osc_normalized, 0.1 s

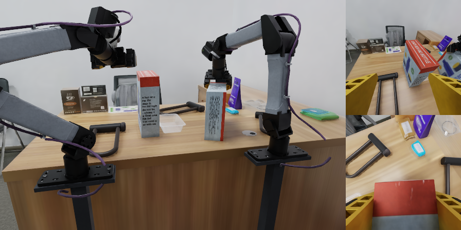R 401 -266 185, 52 -24 -82, -43 -90 0, 75. L 223 204 320, 92 -24 -32, -23 -97 6, 92. Camera -604 174 372, 93 -20 -30, -21 -98 0

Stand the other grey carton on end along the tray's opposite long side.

[-0.041, 0.014, 0.096, 0.000, 0.000, 0.000, -0.55, 0.000, 0.000, 0.000, 0.000, 0.000, 0.000, -0.99]
